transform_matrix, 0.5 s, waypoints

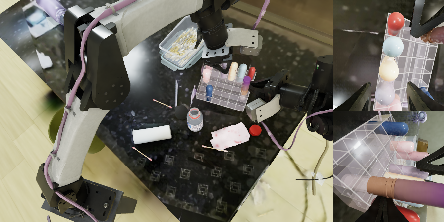R 394 -63 67, 39 84 -39, 19 34 92, 0. L 429 12 102, 2 -33 -94, -100 -6 0, 38. Camera 52 -1 554, 39 26 -88, 28 -95 -15
right matrix: -0.901 0.194 0.389 0.394 0.433 0.336 0.836 -0.063 0.031 0.922 -0.386 0.067; gripper: 0.000
left matrix: 0.057 -0.998 0.018 0.429 -0.942 -0.060 -0.331 0.012 0.332 0.002 -0.943 0.102; gripper: 0.038

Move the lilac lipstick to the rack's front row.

right matrix: -0.875 0.297 0.383 0.386 0.476 0.373 0.797 -0.072 0.093 0.879 -0.467 0.042
left matrix: 0.047 -0.999 0.023 0.431 -0.941 -0.052 -0.335 0.012 0.335 -0.007 -0.942 0.110; gripper: 0.010
